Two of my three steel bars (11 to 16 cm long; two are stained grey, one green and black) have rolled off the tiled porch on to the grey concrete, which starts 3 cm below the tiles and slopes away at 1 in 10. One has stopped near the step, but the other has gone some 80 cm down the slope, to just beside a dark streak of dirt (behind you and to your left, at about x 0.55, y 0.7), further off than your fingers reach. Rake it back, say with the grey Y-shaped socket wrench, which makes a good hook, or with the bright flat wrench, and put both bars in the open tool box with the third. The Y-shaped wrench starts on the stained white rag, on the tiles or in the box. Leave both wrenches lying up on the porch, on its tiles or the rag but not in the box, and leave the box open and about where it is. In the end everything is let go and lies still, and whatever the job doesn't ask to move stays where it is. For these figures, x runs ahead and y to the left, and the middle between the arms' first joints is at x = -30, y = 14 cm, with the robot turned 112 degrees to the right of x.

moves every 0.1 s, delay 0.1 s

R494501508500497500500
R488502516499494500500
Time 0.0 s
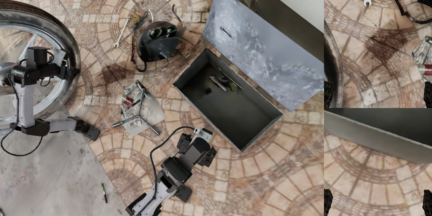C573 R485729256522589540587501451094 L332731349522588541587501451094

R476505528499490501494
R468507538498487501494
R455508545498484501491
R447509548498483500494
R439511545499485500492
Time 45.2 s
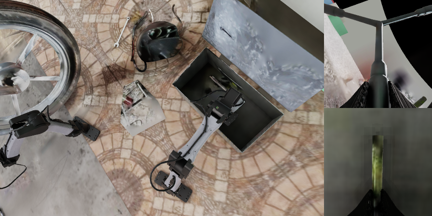C573 R513776290514599508569496428009 L240702188494461408461416538022

R507512515509503497492 L474563462511498478490
R506509514508503498492 L472562465510500477490
R505507512507503499492 L470559467508502477490
R504506511506503499529 L463553469505505477490
R503505510505502500529 L458545469503507478490
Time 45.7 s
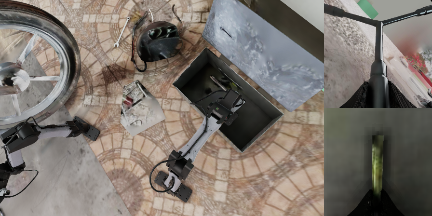C573 R514778291517598511568496427012 L229740174488489401433428516022

R502506510505502500522 L450534472499511479490
R500506510505502501500 L445527474497513481490
R500496511505502500500 L437522478494517482490
R500487511505502500500 L430520481493519483490
R500468511506502499500 L420514490489523485490
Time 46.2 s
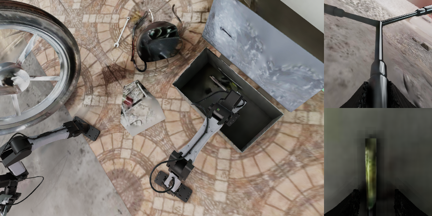C573 R515778291518598512567496426037 L207780163471517406411459520022

R500450510507502498500 L412508496487527487490
R498438508508502497500 L400495509482531491490
R494437503507502497500 L391483517479535494490
R491439499509502494500 L388463530474538499490
R490441497511502490500 L388448538471539503490
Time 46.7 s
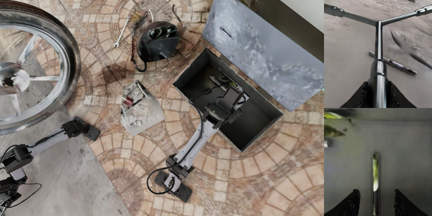C573 R517752294527593524567499426037 L174805166443528423418482555022

R489442497513501487500 L401441541472536505490
R490430498517501483500 L414439540473533507490
R494426501519502479500 L446458523483523503490
R499430504520504477500 L471479505491513498490
R502452507515504483500 L488491494495506497490
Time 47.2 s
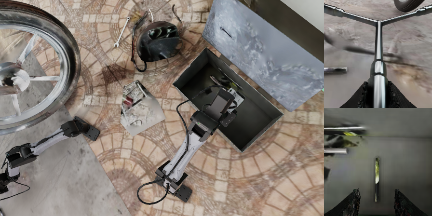C573 R513733291541584536568498426037 L145809183418529450447495584022

R505470509511503489500 L495497484496501499490
R506486510507502495500 L496496483495499501490
R506495509505501500500 L494490483494499504490
R505495508505501500500 L496493486495500503490
R504495509505501500500 L500503490498499501490
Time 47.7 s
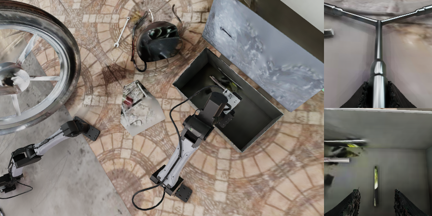C573 R513729291545580539567497426037 L147827183424546454448499585022

R503495509505501499500 L502501492499499501490
R504495509505501499500 L503499493500499500490
R503495509505501499500 L503497493
R503495509505501499500 L503497493
R503495509505501499500 L503497493
R503495509505501499500 L503497493
R503495509505501500500 L503497493
R503495509505501500500 L503497493
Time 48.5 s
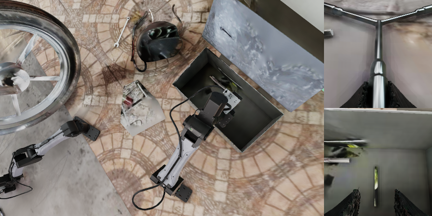C573 R513729291545580539567498426037 L147827183424546453448501585022

R503496508504501499500 L503497493
R503495508504500499500 L503497493
R503495508504500499500 L502498494
R504495508504500499500 L502498494
R503495508504500499500 L502498495
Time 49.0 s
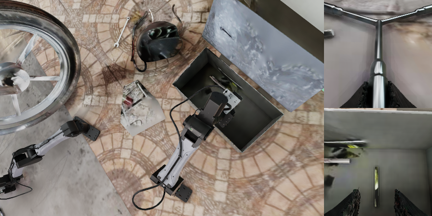C573 R513729291545580539567498426037 L147827183424547454449500586022

R503495508504500499500 L501499496
R503495508504500499500 L501499496
R503495508504500499500 L501499496
R503495508504500499500 L501499496
R503496507504500499500 L501499496
R502496505 L501499496
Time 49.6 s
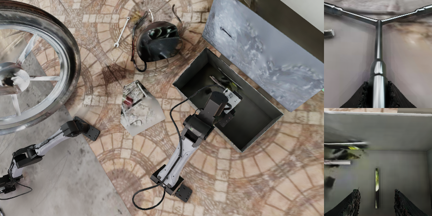C573 R513729292546579540567499426037 L147827183424547454449500586022

R501497503 L501499496
R500498501 L501499496
L501499496
L501499496
L501499497
L501499497
L500499498
L500499498
L501499497
L501499497
L500499498
L500499498
L500499497
L500499498
L511496485499495502490
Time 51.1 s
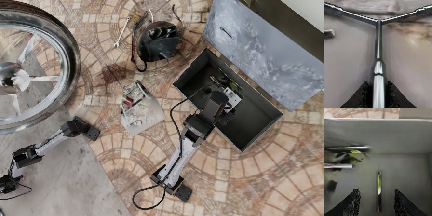C573 R514728293546578542567500426037 L147827183424547454449500586022

L522494473498492502490
L534492461497488502490
L544485451496485502490
L553482443494482499490
L557480440493481499490
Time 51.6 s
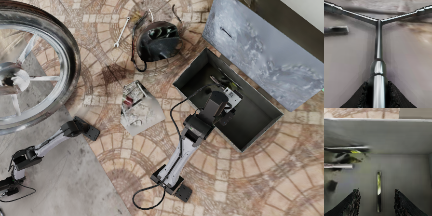C573 R514728293546578542567500426037 L155827175425544451444498583022

L554481452493483498490
L549482467494487498490
L548484486495489497490
L547485499495490497490
L552485505495488497490
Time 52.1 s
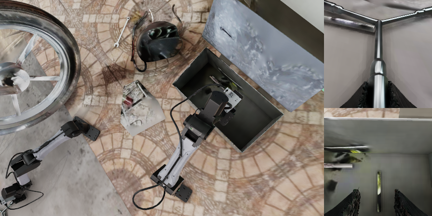C573 R514728293546579542567500426037 L173827167432545443435498576022

L555485506495485497490
L560484504494481497490
L565484501494478497490
L568484499494476497490
L571483498494475497490
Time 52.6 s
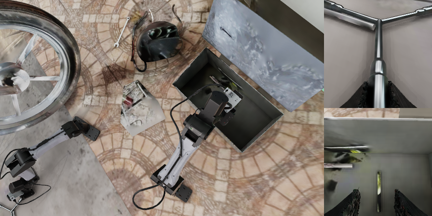C573 R514728293546579542567500426037 L191825172441545434425500567022

L573484497493473496490
L575484498493472496490
L575483499493472496490
L577484501494472495490
L578484503494471495490
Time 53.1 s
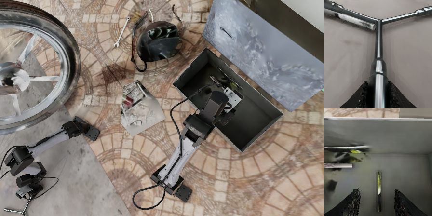C573 R514728293546579542567500426037 L211823175457544422413502549022

L579483504494471495490
L579483506493471495490
L580484508494471495490
L580483510493471495490
L580483513494471494490
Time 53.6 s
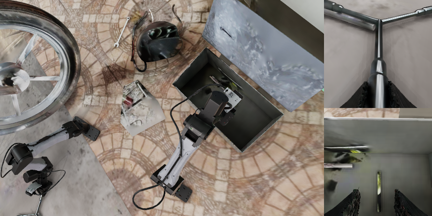C573 R514728293546579542567500426037 L233821179476543413404503528022

L580483515494471494490
L579483517494472493490
L580483519494471493490
L580483520494472492490
L580483523494472492490
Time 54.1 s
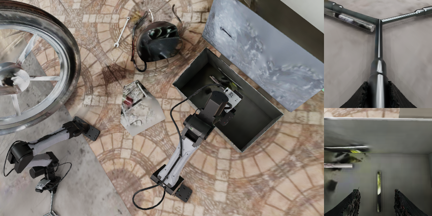C573 R514728293546579542567500426037 L254819185498542409400505505022

L579482525494472492490
L578483527494472492490
L577483529494472491490
L574483529495473491490
L571483530495474491490
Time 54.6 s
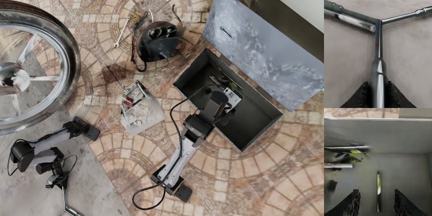C573 R514728293546578542567500426037 L274817191519540410402507482022

L563483528496477491490
L556484526496479491490
L541486520497485492490
L528487515498490492490
L515490512499496494490
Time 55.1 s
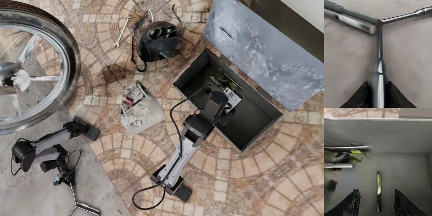C573 R514728293546578542567500426037 L285816196531539413405507469022

L507492510500500495490
L500494508501504497490
L492496507502507499490
L492496507502507499490
L493495507502507498490
L494495507502507498490
L494495507502506498490
L494495508502506498490
L494495508502506498490
L494495508502506498490
L494495507502507498490
L494495507502507498490
L494496506501506498490
L494496505501505498490
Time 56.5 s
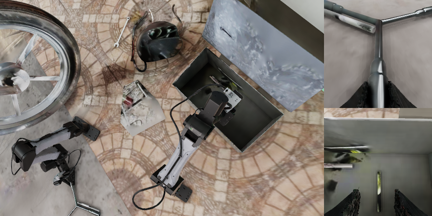C573 R514728293546578542567500426037 L285816196530539413405507470022

L494496505501505498490
L495496505501505498490
L495496505501505498490
L495496505501505498490
L494496505501505498490
L494496505501505498490
L496496504501504498490
L496496504501504498490
L496496504501504498490
L496497504500504498490
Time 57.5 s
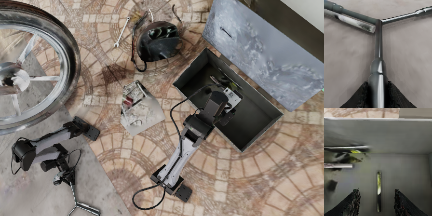C573 R514728293546578542567500426037 L285816197530540413405507471022

L496497503500503498490
L496497503500503498490
L496497503500504498490
L495497503500504499490
L495497503500504498490
L496497503500503498490
L496497503500503498490
R490500504499497500500 L495489499496502500490
R481500507499494500500 L495482496493500502490
R462500510499489501500 L496469495490500502490
R444499514499483501500 L497456493487500502490
R427497515499477501506 L498438492482500502490
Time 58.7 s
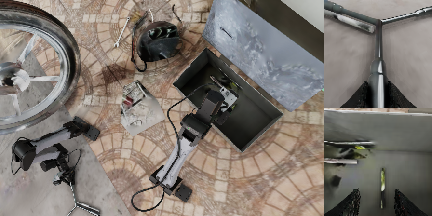C573 R505729295542580544572500431037 L284815197527540412404506473022

R418496514499474500506 L501424490479498501490
R413498508498471500506 L498413489475498503490
R412499503498470500500 L496405488473498505490
R413501496497469500505 L488398489471499508490
R414502490496468500500 L482393490469499512490
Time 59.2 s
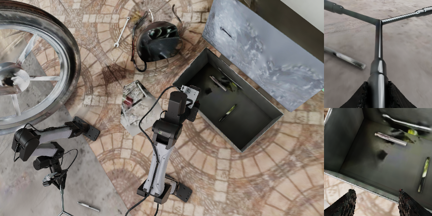C573 R471727298523580556592501461047 L281791193521523405402497478022

R413506484495467500500 L474387493467500516490
R414510478493467500500 L467381495466502520490
R414514473492467500500 L468373501465503524490
R415516472491467499500 L472368507465504527490
R417520468491468498500 L480365516466504528490
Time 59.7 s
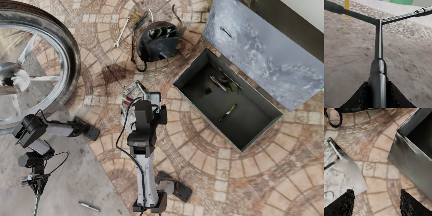C573 R436728293498581559600501503049 L267758191510498401403477491022

R418522466491468498500 L485365523467505529490
R423523459491469497500 L492367531468507528490
R426522456491469496500 L496369537468508528490
R431521449492469495500 L502372543469510527490
R435522444492469495500 L505374549469511526490
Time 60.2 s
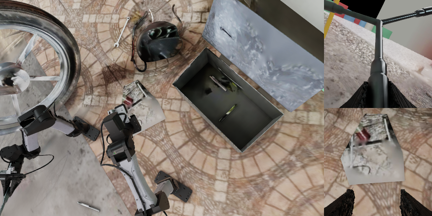C573 R402734279476585547590501544049 L260719198506471405414450510022

R441523438492469494500 L512378555470512525490
R446522435493469494500 L516380560469513524490
R449525432494470493500 L521385564469515523490
R451527431494472493500 L524388567469515521490
R452530434495475493500 L527394571468516518490
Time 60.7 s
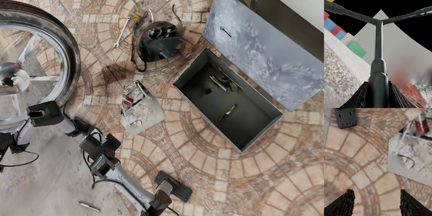C573 R377743253465590528563501578049 L264683215507449414436432535022

R450531440497479494500 L529399574468517516490
R446536446497484494500 L533406577467517514490
R442542450497488494500 L535411578466517513490
R442546453498493494500 L537418580465518512490
R443546453500495494500 L537424581464519511490
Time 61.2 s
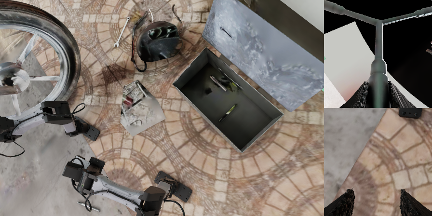C573 R356754227463592511537503593049 L276652239507428431469432567022

R446544449501497495500 L534433584461521509490
R448543447501497496500 L532439586459522508490
R451537443502498497500 L526451586457523507490
R452533441502498499500 L521460586456523507490
R457532436502498499500 L519473586456523508490
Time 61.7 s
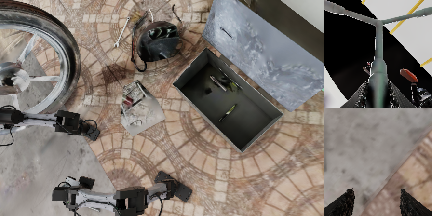C573 R337770201468595506526503596049 L294633265507408460516462591022

R462535434502498498500 L511482587456523507490
R468539435503499497500 L509494589456523506490
R472543437504499496500 L511502590457523507490
R475551454505501494500 L515514590458524508490
R476557470505503492500 L514522592458524508490
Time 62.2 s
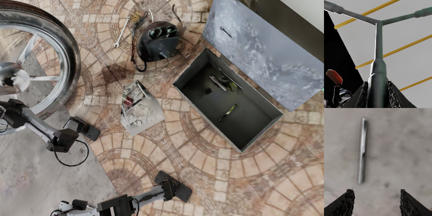C573 R324783172470595502518503598049 L306630289522403495556509583022

R478555491507505493500 L516532594457524507490
R481550502508506494500 L519538594456525507490
R489533507507505496500 L526546591456526506490
R494520507506504497500 L533552584457526507490
R500511506505502497500 L540559575459525507490
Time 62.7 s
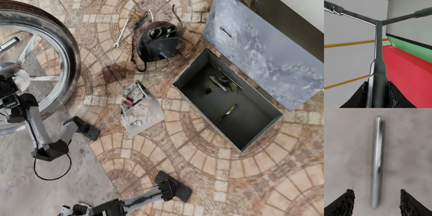C573 R318797168475597506521500598049 L320644315545414524575551542022

R502509505503501496500 L544562565461523508490
R504511506504501496500 L546567555463521509490
R504512506504501495500 L547570549464520509490
R504512505504500495500 L547572537466518510490
R505512505504500495500 L548573527469517510490
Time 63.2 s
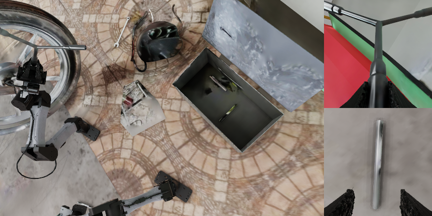C573 R317796168474596505521500598049 L342673336571442539568572483022

R505512505504500495500 L546574518471515512490
R505512505504500495500 L545574510474515513490
R505512505504500495500 L542576502475515514490
R505512505504500495500 L540577496477516515490
R505512505504500495500 L538580489477517516490
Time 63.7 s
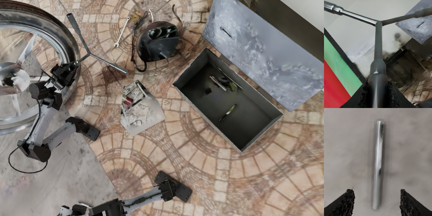C573 R317796168474596505521500598049 L362707339591476534541565437022

R505512505504500496500 L536582484477518517490
R505509505503500497500 L532583473476521518490
R504505504502500498500 L528582465476523518490
R504505504502500498500 L521580455474526517490
R504505504502501498500 L516579447473529515490
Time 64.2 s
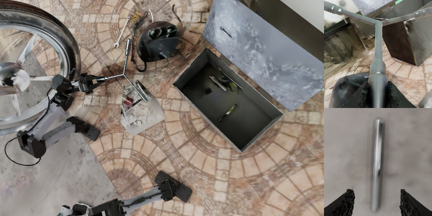C573 R317798168475597506521499598049 L374745330599511512507535407022

R504505504502501498500 L510574450477527512490
R504505504502500498500 L506568455482524508490
R504505504502500498500 L504558468491517504490
R504505504502500498500 L505550479499513500490
R504505504502500498500 L507541488506510496490
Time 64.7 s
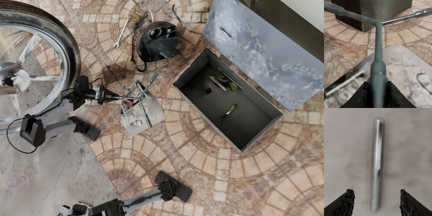C573 R317798168475597506521499598049 L375781316593533486487495401022

R504505504502500498500 L509535496512509494490
R504505503502500498500 L510523500515508492490
R504505503 L510514502516507490490
R504505503 L510507502516507489490
R504505502 L510506500514507489490
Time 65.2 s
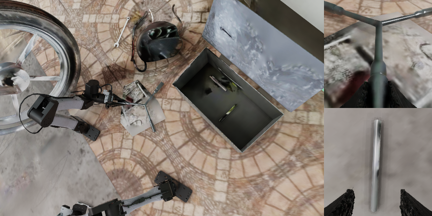C573 R317798169475597507521498598049 L374800316591538484486493401022

R504505502 L508501499512506491490
R504505502 L506499497509505494490
R504505502 L503499495506504497490
R504505502 L501503495504502500490
R503505502 L501503495504502500490
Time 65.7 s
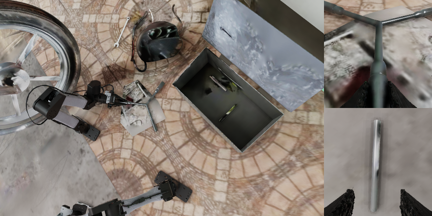C573 R317798169476597507521498598049 L375802317592537486485498401022

R503504501 L501503495504502499490
R502503501 L501503495504502499490
R501503501 L501502495504502499490
R501503501 L501502495504503500490
R501502501 L501502495504503500490
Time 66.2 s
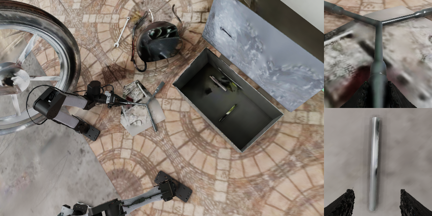C573 R318799169476597508521497598049 L375802317592537486485498401022

R501502500 L501502495504503500490
R501502500 L501502495504503500490
R501502500 L501502495504503500490
R501502500 L501502495504503500490
R500502500 L501502496504503500490
R500502500 L501502496504502500490
R500502500 L501502496503502500490
L501502496503502499490
L500502497503502499490
L500501497503502499490
L500501497503502499490
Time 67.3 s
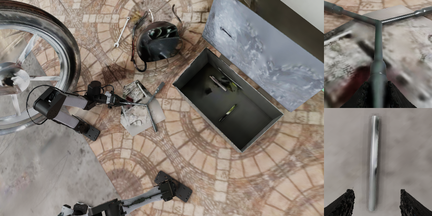C573 R318799169477597508521497598049 L375803317592537486485498401022

L500501497503502499490
L500501497503502499490
L500501497503502499490
L500501497503502499490
L500501497502502499490
L500501497
L500501497
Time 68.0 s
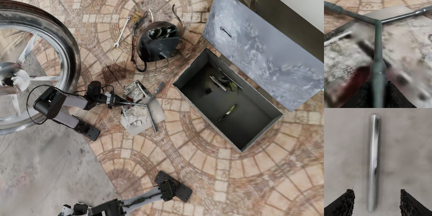C573 R318799169477597508521497598049 L375803317592537486485500401022

L500501497
L500501497
L500501497
L500500497
L500500497
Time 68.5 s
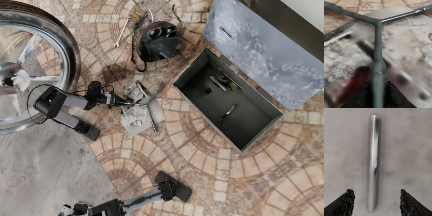C573 R318799169477597508521497598049 L375803317592537486484502401022

L500500497
L500500497
L500500497499501500514
L500500497499501500512
L500500498499500500510
L499501500496498501500
L498501501495497501500
L498501501494497501500
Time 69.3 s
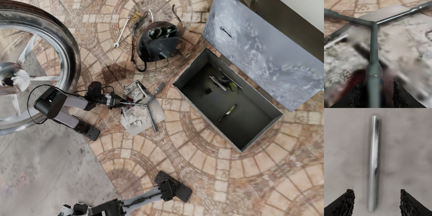C573 R318799169477597508521497598049 L376803315592537485481507402033

R499514500501502496500 L498494502493497502508
R498529499502503493500 L498486502493497502508
R496540499503504491500 L498472502493497502520
R499546500504504490500 L498460503493497502516
R499535501502504493500 L494449504492497503522
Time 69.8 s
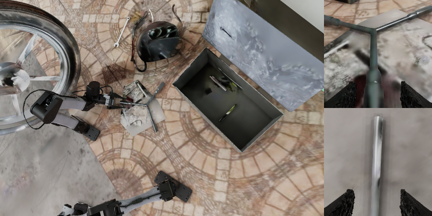C573 R315810169484598511521493597049 L376795315592536486481511402055

R497523502501504498500 L490442503489497504514
R497515503500504500500 L486441500487497505517
R495514504499504502500 L482444498484496506511
R496519505499504501500 L481449495484497504511
R498523507499504500500 L481450492485499502506
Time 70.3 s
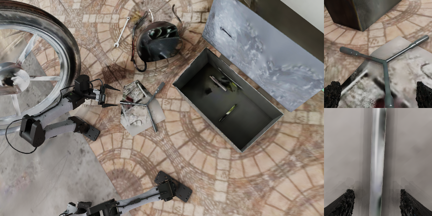C573 R315817169487598512521491597049 L375771318593535487481516403081

R500521506500503499500 L484466491486499501500
R502520506500503499500 L488480492487499502500
R502511503500502500500 L492500494486497504500
R501502500499502501500 L495509499487495506500
R501503500 L497506502488495505500
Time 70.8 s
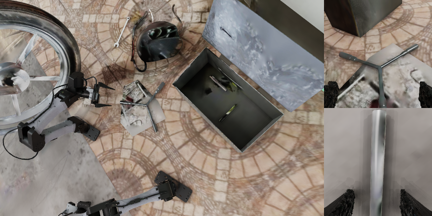C573 R314817169486598512522491597049 L372765316592535484479512403084

R501503501 L497506502489495505500
R501503501 L496504503490494505500
R501503500 L495502502490494504500
R501503501 L496502502490494504500
R501503501 L496502502490494504500
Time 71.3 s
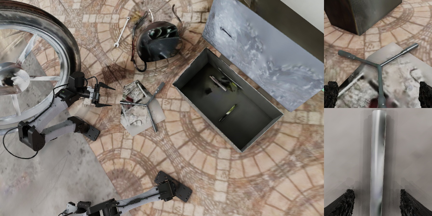C573 R314817169486598512522491597049 L372766316592535483479510403084

R501503500 L496502502490494504500
R501503500 L495502502490494504500
R501503501 L495502502491495504500
R501503501 L496501502491495504500
R501503501 L496501502490495504500
R501503500 L496501502490495504500
R501503501 L496501502490494504500
R501503501499502500460 L496501502491495504500
R501503501499502500460 L495501502491495504500
R502503501499502500471 L496501502491495504500
R501503501499502501489 L496501502491495504500
R501503501499502500490 L496501502491495504500
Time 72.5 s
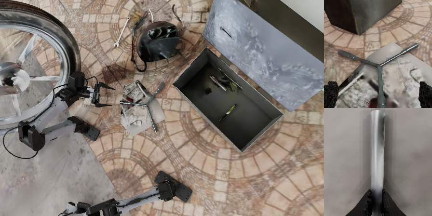C573 R314817169486598512522491597012 L372766316592535483479510403084

R502503501499502500490 L495501502491494504500
R504493501 L496501502491495504500
R507483502 L496501502491495504500
R513463508 L496501502491495504500
R518443514499502502490 L496501502491495504500
R525426535498503504490 L496501502491495504500
R525414552497504508490 L496500502491495503500
R527414569496504511490 L497499501493496502500
